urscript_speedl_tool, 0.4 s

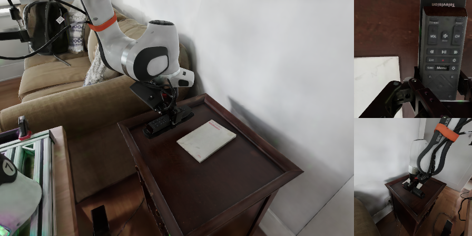R -42 475 545, 0 100 0, -60 0 80, 50. Camera 530, -2 64 77, 100 3 0

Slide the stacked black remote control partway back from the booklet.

speedl(in_tool([-0.003, -0.063, 0.000, 0.00, 0.00, 0.00]), a=5)
rq_move(226)
